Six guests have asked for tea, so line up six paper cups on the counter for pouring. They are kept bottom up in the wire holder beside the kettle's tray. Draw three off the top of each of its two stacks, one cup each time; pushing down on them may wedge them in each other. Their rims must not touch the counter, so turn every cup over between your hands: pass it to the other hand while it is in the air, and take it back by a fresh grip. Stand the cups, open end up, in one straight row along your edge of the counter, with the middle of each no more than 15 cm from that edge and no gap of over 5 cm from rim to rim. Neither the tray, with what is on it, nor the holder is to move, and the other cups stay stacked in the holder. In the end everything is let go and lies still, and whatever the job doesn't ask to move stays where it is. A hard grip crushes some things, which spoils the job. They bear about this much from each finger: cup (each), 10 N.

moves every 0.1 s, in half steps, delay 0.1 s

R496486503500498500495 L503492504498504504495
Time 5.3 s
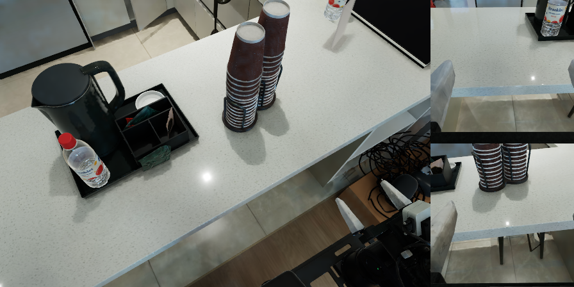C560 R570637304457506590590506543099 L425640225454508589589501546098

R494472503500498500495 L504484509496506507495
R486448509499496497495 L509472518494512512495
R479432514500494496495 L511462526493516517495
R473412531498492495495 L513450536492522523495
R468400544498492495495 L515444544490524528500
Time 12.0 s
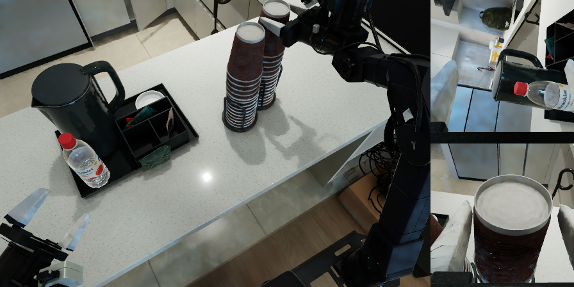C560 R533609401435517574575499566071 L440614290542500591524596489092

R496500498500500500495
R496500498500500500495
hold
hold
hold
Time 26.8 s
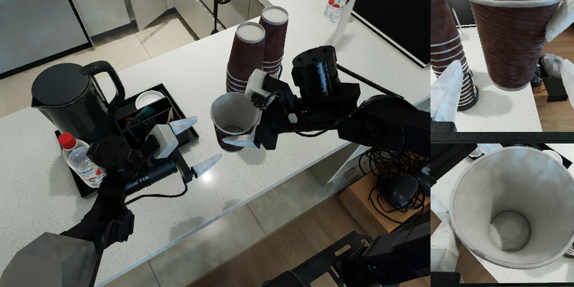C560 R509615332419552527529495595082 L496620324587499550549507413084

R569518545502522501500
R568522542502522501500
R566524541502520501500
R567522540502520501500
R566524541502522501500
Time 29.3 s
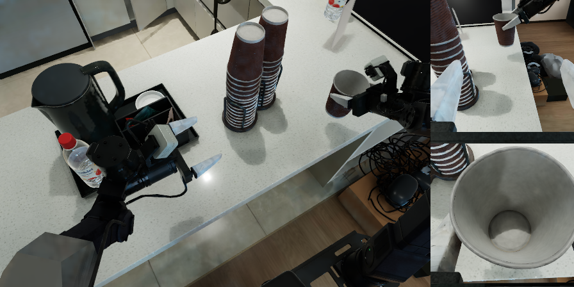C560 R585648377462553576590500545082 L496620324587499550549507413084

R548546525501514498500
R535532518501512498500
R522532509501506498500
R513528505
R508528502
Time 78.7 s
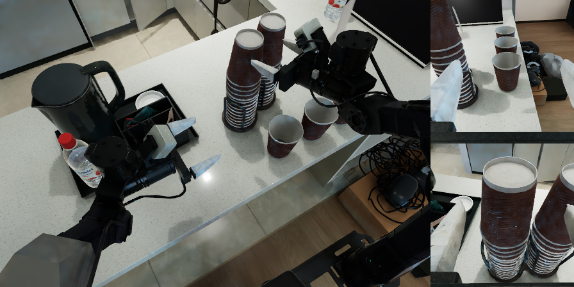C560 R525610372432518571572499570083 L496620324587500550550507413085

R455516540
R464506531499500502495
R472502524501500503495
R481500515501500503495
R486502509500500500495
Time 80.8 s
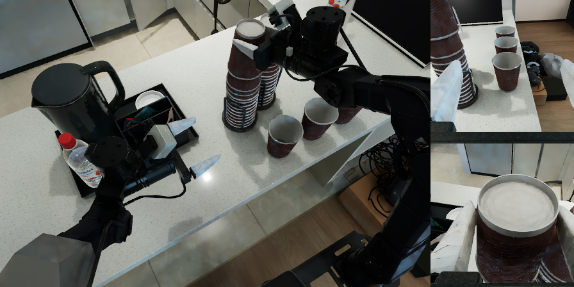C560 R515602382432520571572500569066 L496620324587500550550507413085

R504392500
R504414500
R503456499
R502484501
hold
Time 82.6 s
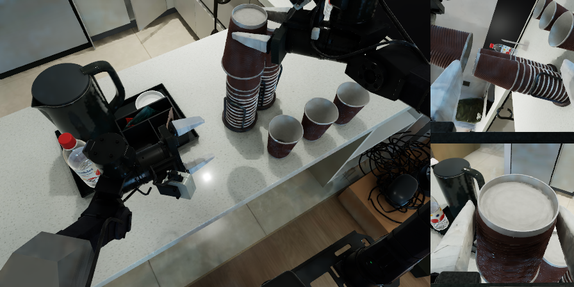C560 R511586360413519545546502589066 L496620323587499549513597478085

R489532447483478493500 L497500501563500535500
R490548450478480491500 L496500503578498545500
R492542464481486493500 L496498503556498531500
R492546467479486489500 L497498501558500532500
R493554462472484488500 L496498503580500546500
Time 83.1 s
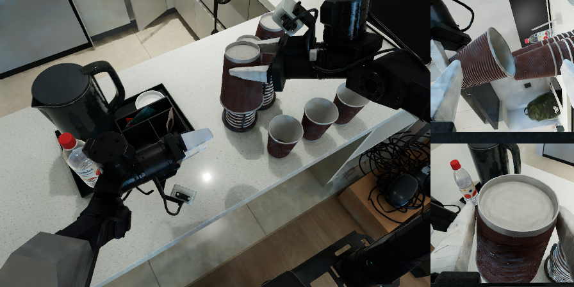C560 R508596348408532525531515594066 L496621324587500549477588542085

R492544471480488492500 L498498504556498531500
R490546472480488492500 L497496501537500519500
R488554462474484489500 L500498500542500524500
R490548468479486489500 L500498500531500518500
R474536468484490492500 L498498499511500506500
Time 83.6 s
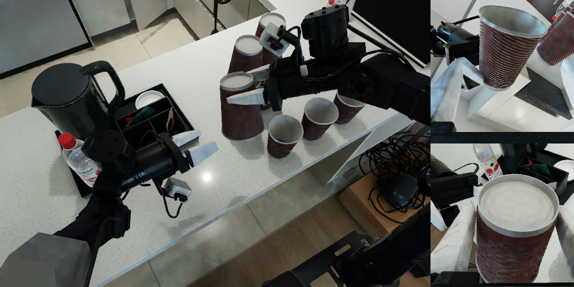C560 R506608340410543507523532592066 L496621324587500549459555572085

R456530459485492494500
R450528454487492495500
R466522466491494495500
R469510477 L500498500500500500495
R467502481 L500498500500500500495
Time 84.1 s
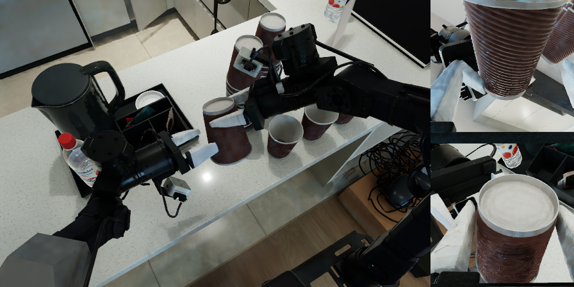C560 R498613332412547499520539590066 L496620324587500549459555573084

R467500481
R473500483
R478500486
R481500488
R484498492
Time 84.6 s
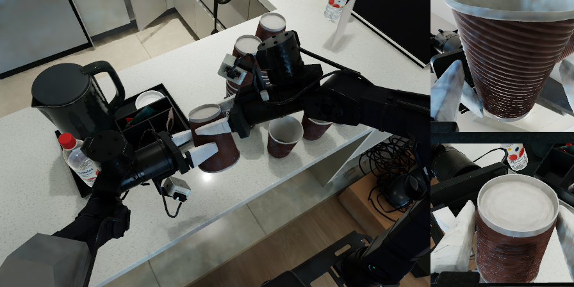C560 R492614329412547499520539590066 L496620324587500549459555573082

R486500493
R484500492
R486498493
R491498495
R496498500
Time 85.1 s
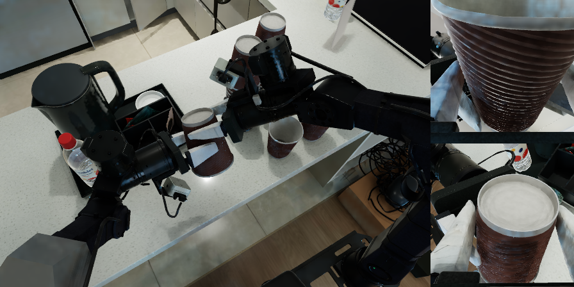C560 R489614327412547498519539590066 L496620324587500549459554573082

R497496501
R497496501
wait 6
L500500500500500500495
L500500500500500500495
L500500500500500500495
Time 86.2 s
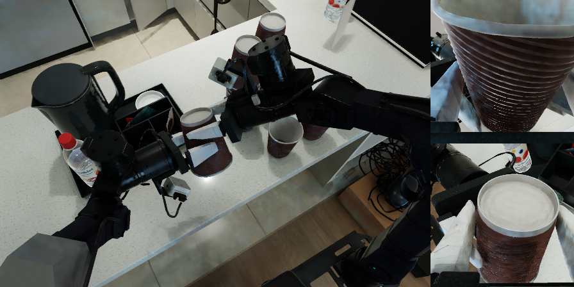C560 R489614327412547499519539590066 L496620324587500549459554573080

L500500500500500500495
L500500500500500500495
L500500500500500500495
L500500500500500500495
L499502502500500500495
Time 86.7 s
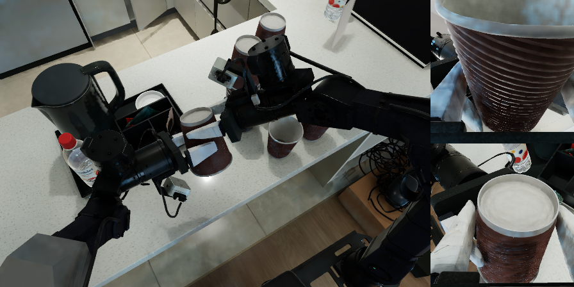C560 R489614327412547499519539590066 L496620324587500549459554573075

hold
R501500498500498500519 L500500500500498500508
R503500499500498500519
R516490499504498500512
R529480501508500497500
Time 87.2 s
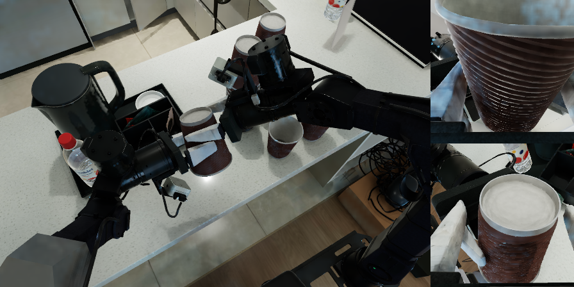C560 R489614326412547498518538590083 L496620324587500550458554573075

R536470501512500499515 L500500500480500487500
R539464502516500499515 L500500500458500476500
R538470497520498497509 L500500500433500460500
R535474493524498497500 L500502500411500449500
R522484498515500497500 L499502502446500470500
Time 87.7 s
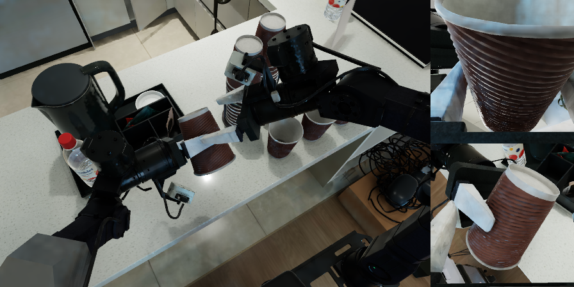C560 R496607325413549502517527595098 L496619324587499550475586545075

R519488494518500496500 L499506502446500470500
R518494491523498494500 L499504502428500460500
R515492488520498497500 L499504502444500469500
R512494486517498498500 L499504502444500469500
R509498487518496496500 L499504502434500463500
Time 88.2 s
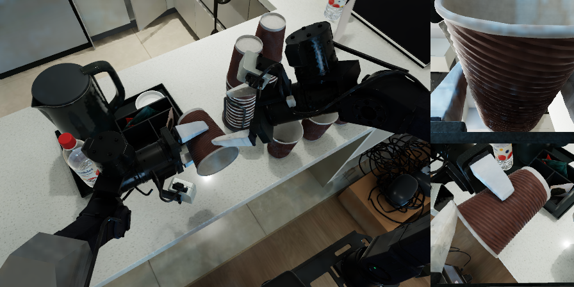C560 R501604324414550510517510598098 L496619324587500550505600493075

R509500487515496497500 L499504502441500467500
R509498487515498497500 L497504501429500459500
R507500486518498496500 L500504500410500448500
R504498488517498498500 L500506500404500446500
R505500491513498498500 L500504500404500446500
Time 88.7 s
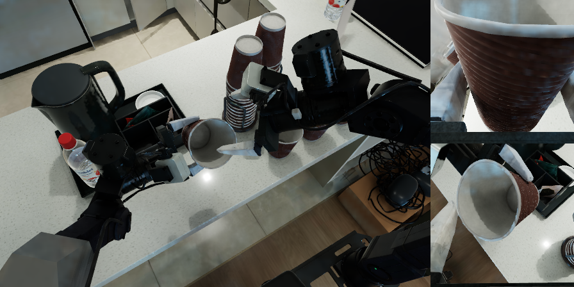C560 R503604321415551516515494599098 L495620324587500550543553426075

R503502495507498499500 L500504500426500457500
L503502499446500470500
L504500497473500483500
L504498497493502496500
L504500497
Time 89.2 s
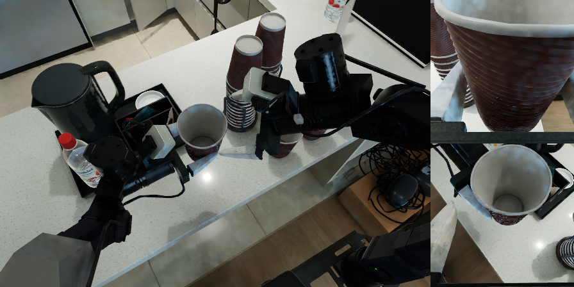C560 R503604320415550517514491599098 L495620324587500550550507414075

hold
hold
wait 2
R495508502
R489516503498500499500
R478532504
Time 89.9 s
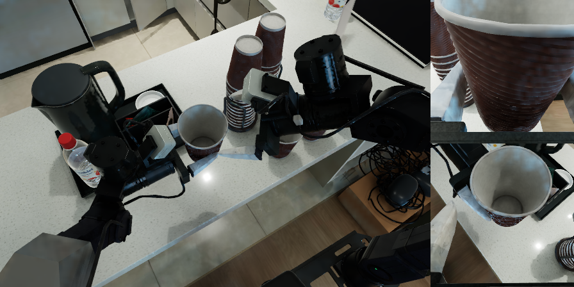C560 R502604320415550517514491599098 L495620324587500550550507413075

R468542506496500498500
R463546506495500497500
R460540508
R465530507
R470524505
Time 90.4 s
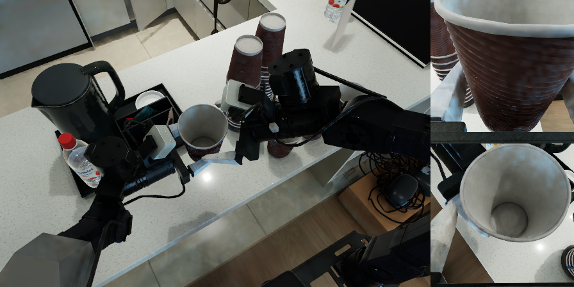C560 R494612322415551516514491599098 L495620324587500550549507413075

R480516503498502499495
R487510502497502501495
R493506501497500501495
R497504501498500499495
R499504502498500499495
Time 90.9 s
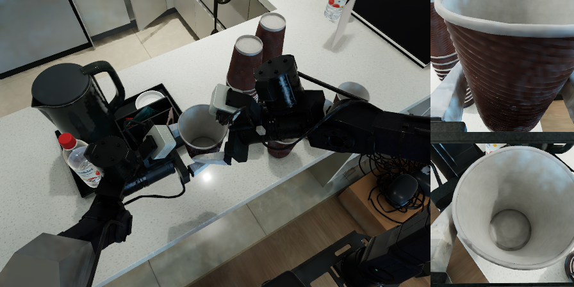C560 R491614322415550517515492599091 L495620324587500550549507413075

R498502499498500499495
R499502502498500499495
R498502499498500499495
R500500500500500500495
R500502500500500500495
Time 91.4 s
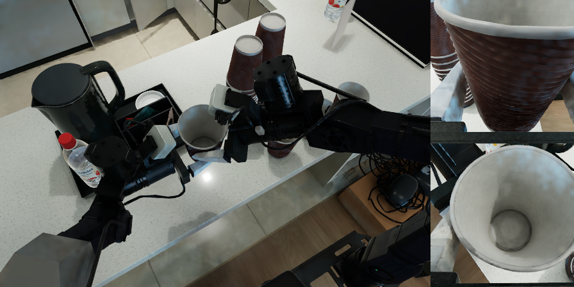C560 R491615323415551517515492599084 L495620324587500549549507413075

R500502500500500500495
hold
hold
hold
R502500501500500500508 L497500501500498500514
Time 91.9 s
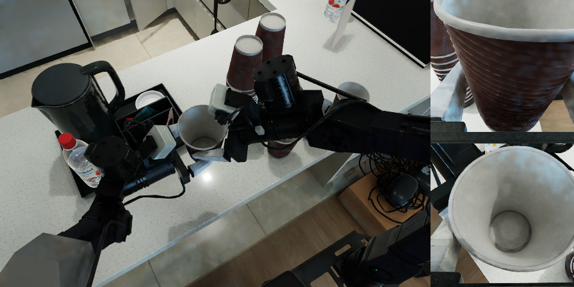C560 R491614323415551517515492599082 L495620324587500549549507413075

L497500501500498500511
R516500508500502500500 L498500499500500500507
R527500517498506499500
R548498529500514500500
R564496538499516502500
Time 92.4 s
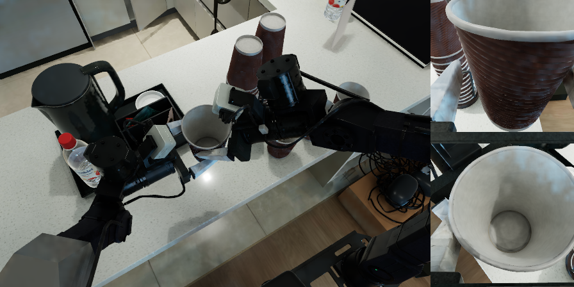C560 R494615324416551518516493598082 L495620324587500550550507413084

R547496527499512502500
R546512528500520500500
R551528531500530500500
R549528528498528499500
R535534518499530502500
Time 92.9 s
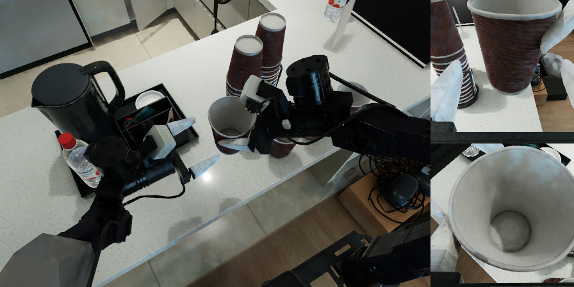C560 R506618331420552530532495595082 L495620324587500550550507413084

R527548518499538502500
R526564511496540498500
R521568507496538500500
R519566507497538501500
R519570507496538498500
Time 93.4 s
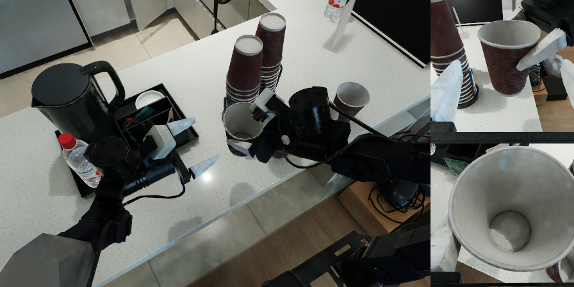C560 R513632337436551557566497575082 L495620324587500550550507413084

R518570505496536498500
R517570507496538500500
R515574506496532498500
R512576504496524498500
R512568504498520499500
